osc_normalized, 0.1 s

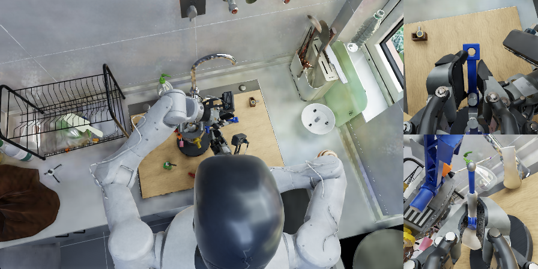R 433 25 152, 88 47 8, 38 -58 -72, 9. L 449 -41 241, 6 -79 -61, -100 -7 -1, 9. Camera 50 48 1243, 32 1 -95, 1 -100 -1

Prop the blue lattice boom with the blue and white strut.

[0.000, 0.000, 0.000, 0.000, 0.000, 0.000, 1.00, 0.000, -0.004, -0.007, 0.023, 0.001, 0.000, 1.00]
